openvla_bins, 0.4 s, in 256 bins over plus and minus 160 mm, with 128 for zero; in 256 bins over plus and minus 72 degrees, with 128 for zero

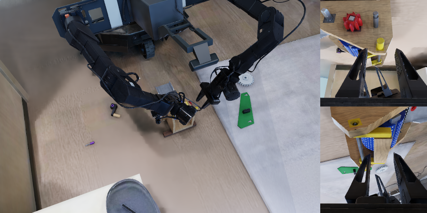R 73 -2 1106, 19 8 98, -37 -92 15, 34. L 182 -14 1127, -45 60 66, 36 80 -48, 37. Camera 1129, 0 -52 -86

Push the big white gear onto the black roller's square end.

97 123 112 113 122 83 93 176 98 153 122 160 152 102
